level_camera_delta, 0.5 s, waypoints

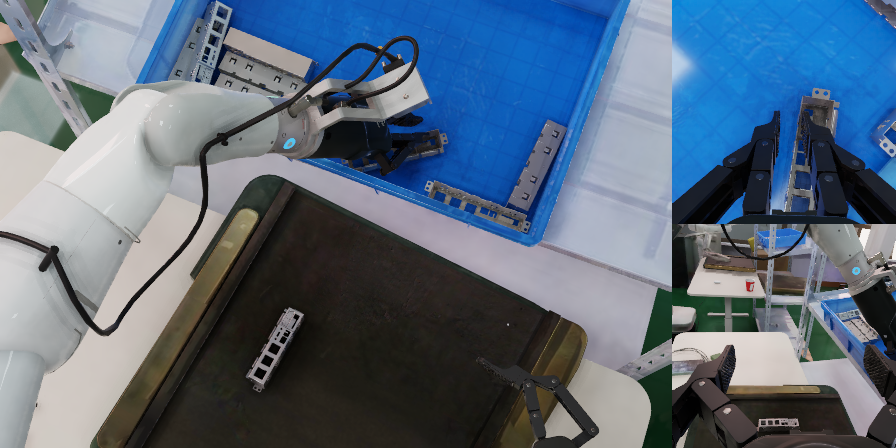R 96 755 143, -79 11 60, 59 -14 80, 99. L 105 939 529, 61 69 38, 36 18 -92, 17. Camera 1285, 0 92 39, 100 0 0

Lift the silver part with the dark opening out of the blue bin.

L490501518501495496483
